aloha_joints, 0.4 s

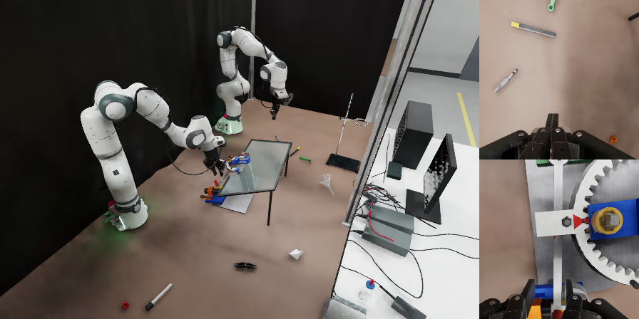R joints 57 -3 0 -147 -25 153 -18, 281 -132 154, 25 4 -97, 97 6 25, 38. L joints -35 -24 14 -143 7 117 -27, 380 401 281, -5 1 -100, 4 -100 -1, 1. Camera 954 -1103 1122, -39 70 -60, 88 48 0
[-0.611, -0.413, 0.244, -2.494, 0.113, 2.036, -0.478, 0.01, 1.003, -0.050, -0.008, -2.574, -0.431, 2.664, -0.310, 0.43]

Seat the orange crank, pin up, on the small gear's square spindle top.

[-0.611, -0.413, 0.244, -2.494, 0.113, 2.036, -0.478, 0.01, 1.007, -0.063, -0.018, -2.567, -0.433, 2.639, -0.314, 0.43]
